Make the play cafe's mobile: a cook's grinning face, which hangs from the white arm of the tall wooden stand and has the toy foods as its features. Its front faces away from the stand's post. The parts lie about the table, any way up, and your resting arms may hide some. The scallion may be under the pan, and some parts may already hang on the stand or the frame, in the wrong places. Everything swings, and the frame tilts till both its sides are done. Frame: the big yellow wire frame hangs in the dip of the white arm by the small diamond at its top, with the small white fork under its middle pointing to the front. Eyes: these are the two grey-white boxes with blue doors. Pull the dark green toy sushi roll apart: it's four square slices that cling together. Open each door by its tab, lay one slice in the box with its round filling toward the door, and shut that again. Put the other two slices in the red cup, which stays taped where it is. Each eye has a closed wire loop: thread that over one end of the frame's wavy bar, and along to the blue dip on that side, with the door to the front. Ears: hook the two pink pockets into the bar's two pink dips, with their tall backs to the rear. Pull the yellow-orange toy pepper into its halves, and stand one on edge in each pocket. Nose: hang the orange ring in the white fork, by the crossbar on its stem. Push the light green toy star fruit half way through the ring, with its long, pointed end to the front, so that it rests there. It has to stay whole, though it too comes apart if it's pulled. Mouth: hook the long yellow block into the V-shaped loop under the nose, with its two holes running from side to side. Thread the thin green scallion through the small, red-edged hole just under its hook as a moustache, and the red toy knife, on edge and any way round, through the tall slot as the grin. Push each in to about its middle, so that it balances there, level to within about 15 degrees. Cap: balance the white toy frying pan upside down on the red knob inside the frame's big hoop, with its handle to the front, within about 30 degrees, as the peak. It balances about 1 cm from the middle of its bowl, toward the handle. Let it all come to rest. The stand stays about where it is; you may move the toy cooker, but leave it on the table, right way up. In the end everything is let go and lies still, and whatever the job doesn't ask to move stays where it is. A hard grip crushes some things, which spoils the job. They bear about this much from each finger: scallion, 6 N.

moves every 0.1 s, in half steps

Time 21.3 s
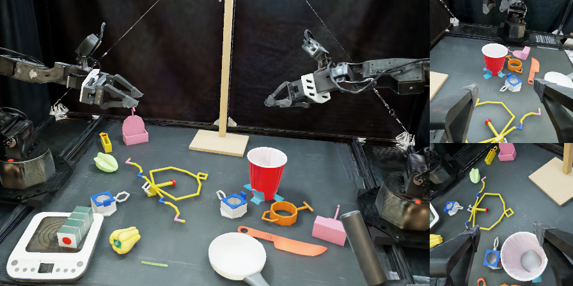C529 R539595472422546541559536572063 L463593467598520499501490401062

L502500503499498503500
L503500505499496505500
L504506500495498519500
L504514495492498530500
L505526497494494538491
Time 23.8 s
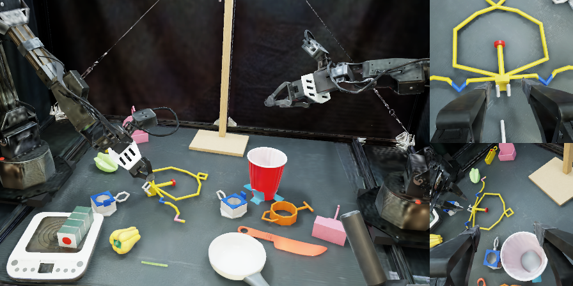C529 R539595472422546541559536572063 L467642462552578534553502415034

L514504513
L514502513
L511498512
L509494508
L507492508
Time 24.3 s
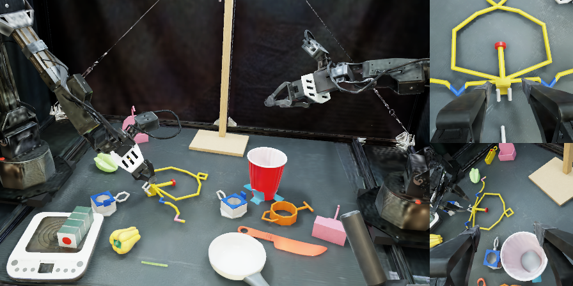C529 R539595472422546541559536572063 L468644463552578534553502415034

L507490508
L507490508
L507490508
L506490506
L505492501
L504494502
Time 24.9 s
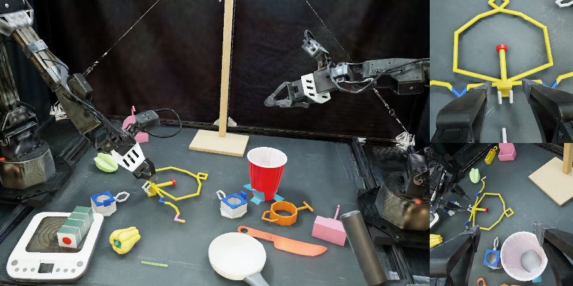C529 R539595472422546541559536572063 L468644464553577535554502416034

L503496501
hold
hold
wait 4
L511516507498498501500
L522530515
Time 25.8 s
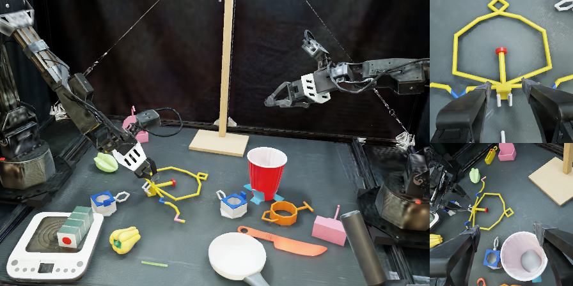C529 R539595472422546541559536572063 L470644464553577535554501416034

L518528515
L515528514
L516530512
L513528511499500503500
L510524510
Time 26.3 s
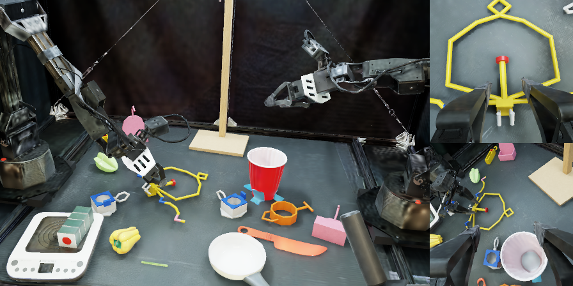C529 R539595472422546541559536572063 L474649467553577535555500416034

L509522508
L509520508
L507518508
L505518509
L507518508
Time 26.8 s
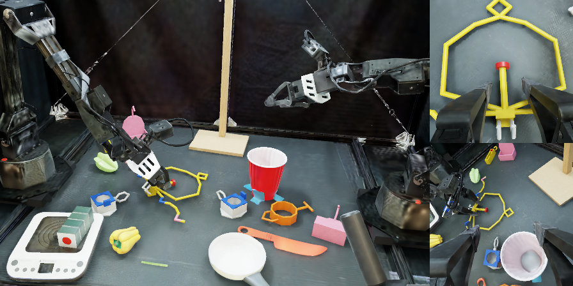C529 R539595472422546541559536572063 L476652468553577535555500416034

L505518509
L503514505
L499510503
L497506502
L497506502
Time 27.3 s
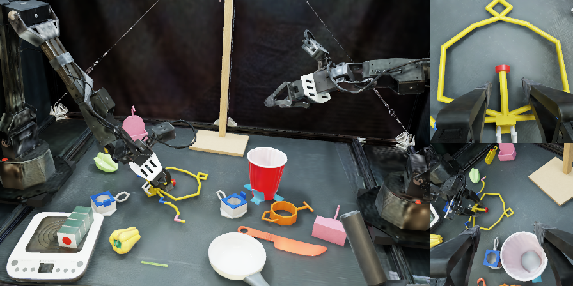C529 R539595472422546541559536572063 L477654469553577535555500416034

L497506502
L497506502
L497504502
hold
L497502502
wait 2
L498502501500500500465
L498500501500500500465
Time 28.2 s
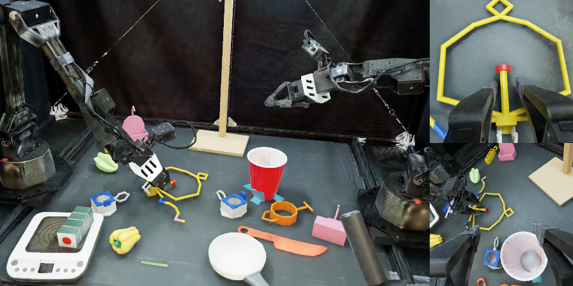C529 R539595472422546541559536572063 L477654469553578535555500416014

L498500501500500500479
L497500499500500500493
L497500499500500500493
L498502501501500502493
hold
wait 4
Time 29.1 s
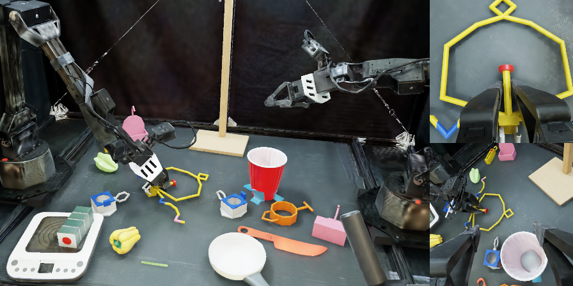C529 R539595472422546541559536572063 L477654469553578535555501416007

R507492475497494506500 L500472500499500498493
R512486454494486510500 L502444499
R518476432491480517500 L506422499503496494493
R520470419489476520500 L512410497507494492493
R513480442490484515500 L515434494506496490493
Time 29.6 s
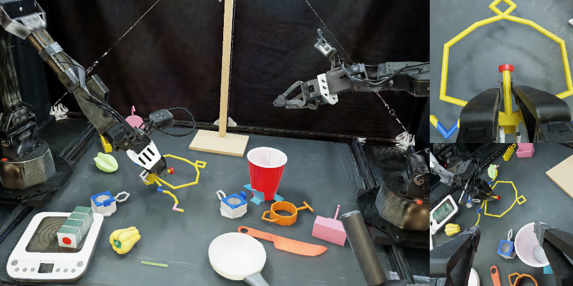C529 R542591463414541531548543577063 L475644471551577539557504418007

R511484447491484512500 L523442500515494487493
R511484447491484512500 L530442512527490482493
R511482452491486512500 L538430517534490475493
R510484457493488511500 L541428515535490473493
R506492474497492506500 L545426513536492470493
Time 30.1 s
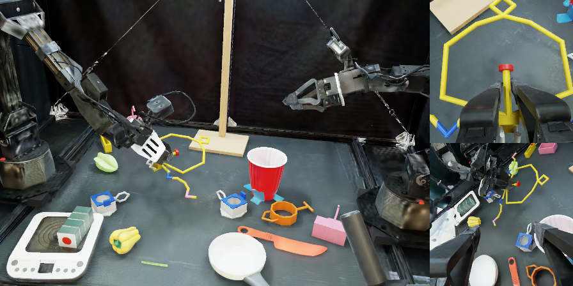C529 R544587454409534522537550578063 L479633475555560558565513425007

R503500485498494504500 L546422512535492468493
R500502493 L546418512535492468493
L545416513537492467493
L544414516537492467493
L541414523537490467493
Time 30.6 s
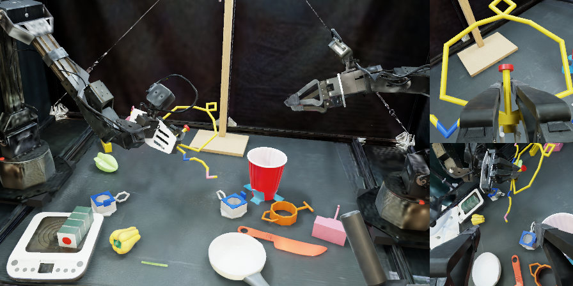C529 R544587452408534519535551579063 L486619479559531575574518435007

L540412521535490468493
L539412519536490470493
L538410522538490469493
L535410524538490469493
L534410522537490467493
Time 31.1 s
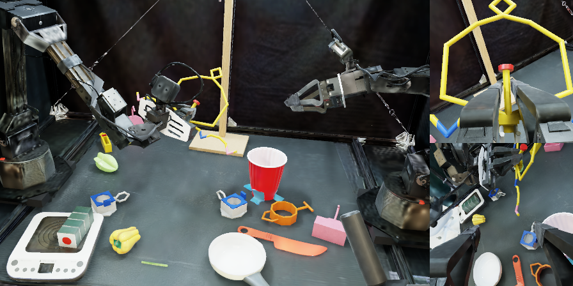C529 R544587452408533519535551578063 L493603484555499583582520446007

L530410520537488467493
L529410518535488468493
L529410518535488468493
L528412516535488468493
L525412515537488467493
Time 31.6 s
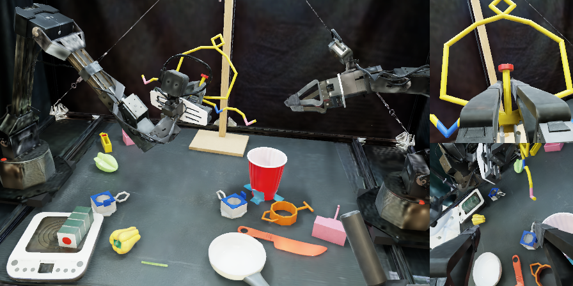C529 R544587452408533519535551578063 L498587488543467584590515459007

L521414513538486469493
L519416512536486470493
L513420515535486468493
L511426515531486470493
L506444510522490478493
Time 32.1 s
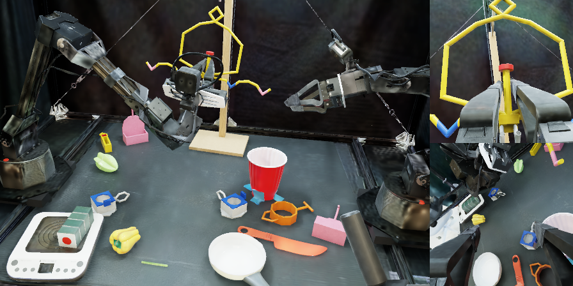C529 R544587452408533519535551578063 L502574492526441576596507473007

L505452513518492483493
L506458515516494484493
L506460518516494484493
L503468512511496487493
L503474512508498491493
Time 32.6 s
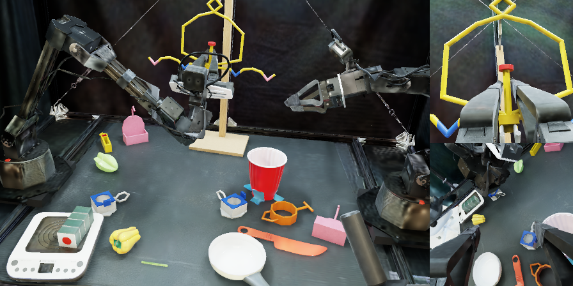C529 R544587452408533519535551578063 L503570495517432572598502479007

L503476512507500492493
L504476514505500493493
L503476517504500491493
L505478516504500491493
L503478512503502494493
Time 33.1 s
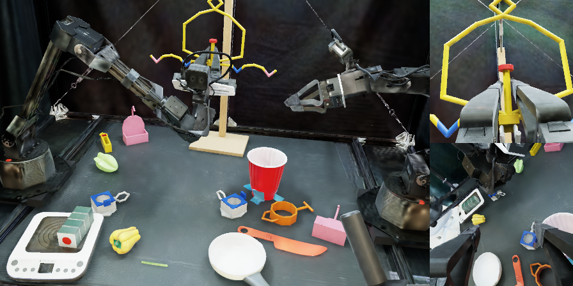C529 R544587452408533519535551578063 L504569498515430570598501480007

L501480506501502495493
L500480500501502495493
L500480500501502495493
L500480500501502495493
L500480500502502492493
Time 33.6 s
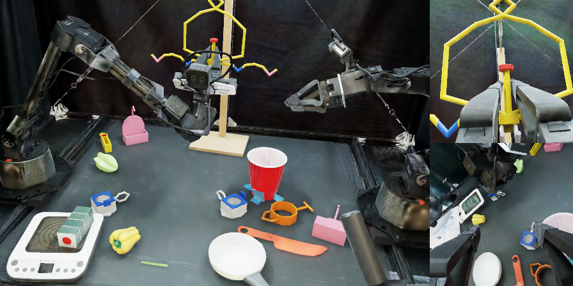C529 R544587452408533519535551578063 L504569499515430570598501480007

L499484498501502495493
L496488500
L497492502
L497492502
L496492500
L497494499
L497494499
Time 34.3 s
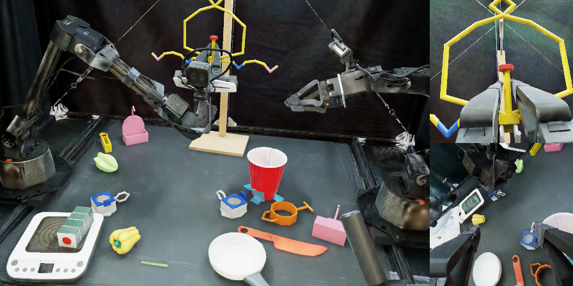C529 R544587452408533519535551578063 L504567499514429569598499479007

hold
hold
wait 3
L502500508
L503502517
L503500521
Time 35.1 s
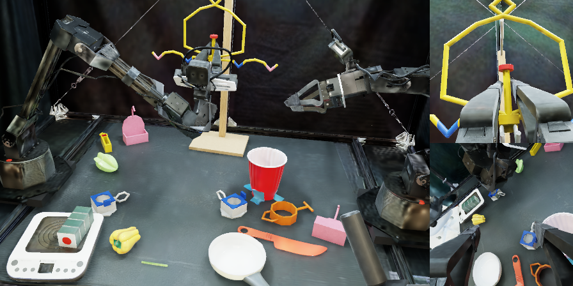C529 R544587452408533519535551578063 L504567500514429569598499479007

L503500517
L504500514499502498493
L505500513
L505500516
L504500514
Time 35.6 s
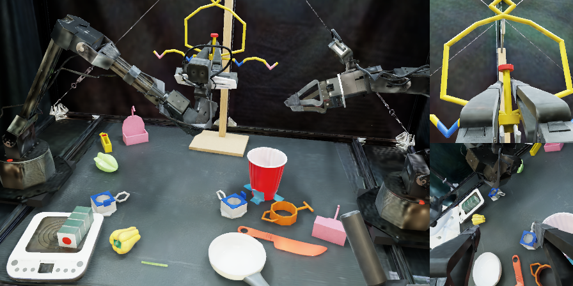C529 R544587452408533519535551578063 L504567504514430570598499479007

L503502510
L503500505
hold
hold
hold
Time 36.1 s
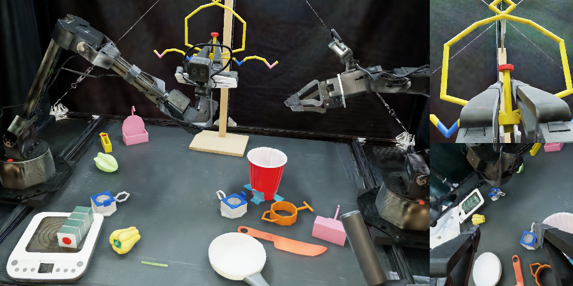C529 R544587452408533519535551578063 L505567504514430570598498478007

hold
hold
L502504499
L502504499
L502504499
hold
L502504499
hold
hold
L503504498
L505506497499500503493
L504506495
L502504496
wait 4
L504500514
L505500529
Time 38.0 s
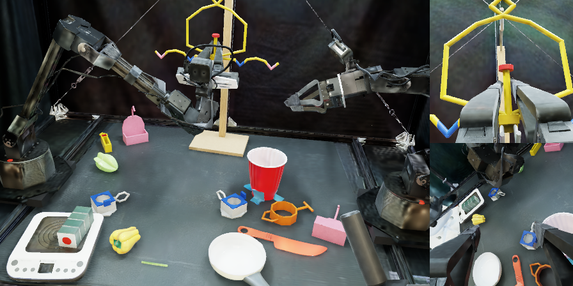C529 R544587452408533519535551578063 L506567505515430570598499478007

L505498536503498501493
L502498540
L503500533
L501500522
L503504517
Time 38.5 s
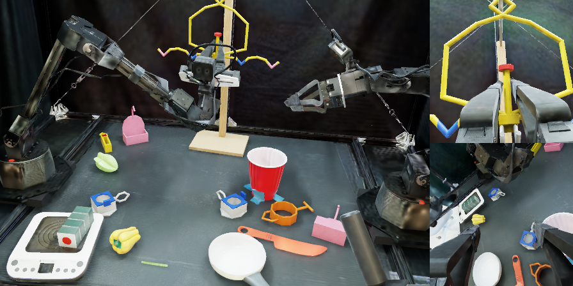C529 R544587452408533519535551578063 L507568511515430569598500479007

L501508518
L500506516
L501508513
L502510511
L502508508501502497493
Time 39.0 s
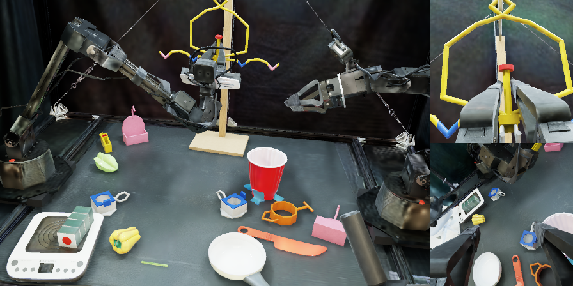C529 R544587452408533519535551578063 L507570513515430570598500479007

L500510504
L501510502
L501508502
hold
hold
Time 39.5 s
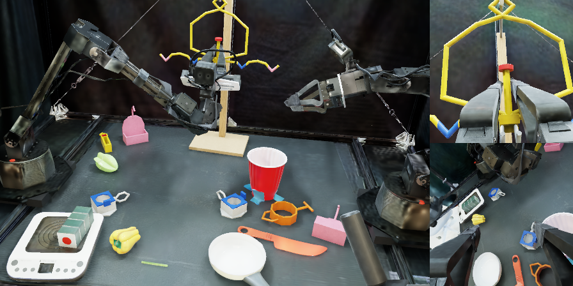C529 R544587452408533519535551578063 L507572514514429569598499479008

hold
L501502497501502502530
L501500497501502502530
L499502498498500501522
hold
hold
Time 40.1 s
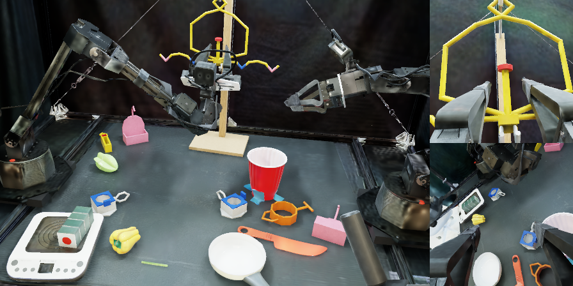C529 R544587452408533519535551578063 L507572514515429569598500479036

hold
hold
L497516483501502502500
L496528470
L497528467
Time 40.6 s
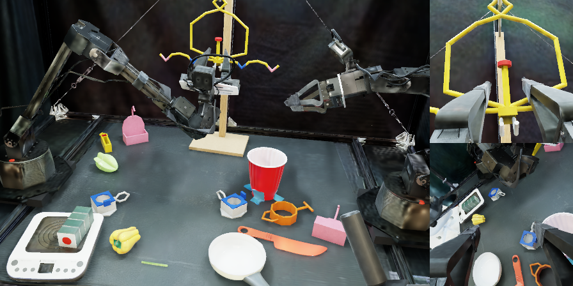C529 R544587452408533519535551578063 L507574511516429569598500478036

L496528470
L495528475
L493526481
L494522482
L496520486
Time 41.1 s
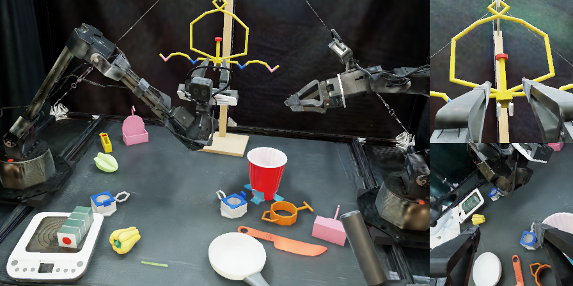C529 R544587452408533519535551578063 L506579506516429569597500478036

L498516489
L496514493
L496516493
L495518491500498500500
L495514491
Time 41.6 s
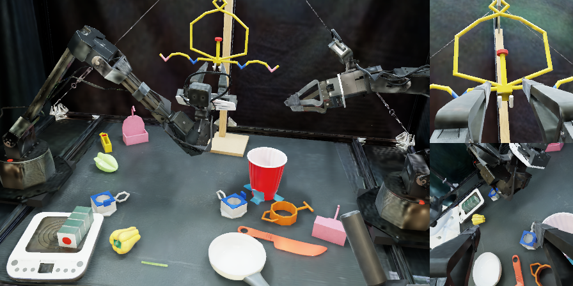C529 R544587452408533519535551578063 L505581504516429569598500478036

L497510495
L499506498
L500506500
L500504500
L500504500
hold
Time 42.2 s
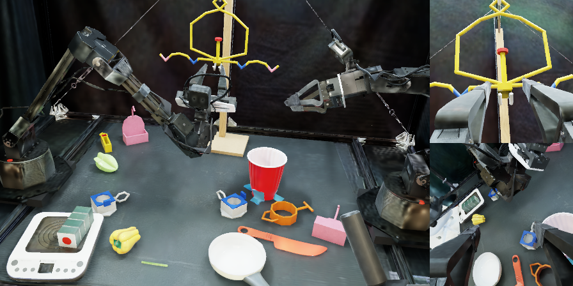C529 R544587452408533519535551578063 L505582503515429569598500478036

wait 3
R499504498496502493500 L489476488497504495500
R497510495492506486500 L478450478494506490500
R496506493495504487500 L477444476496506489500
R496502493495506487495 L474434471495508487500
R497502499492512486495 L469430470494508485500
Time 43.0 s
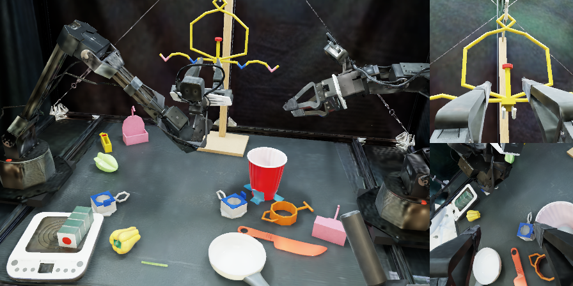C529 R545591452412543522544553572060 L501575499515431570597495475036

R498506501491514484500 L465422467493510483500
R498506501493516483500 L463420464491512484500
R498506504491520484500 L463420464491510484500
R497504502492520486500 L464424466492510486500
R498508501492524486493 L465426467492510486500
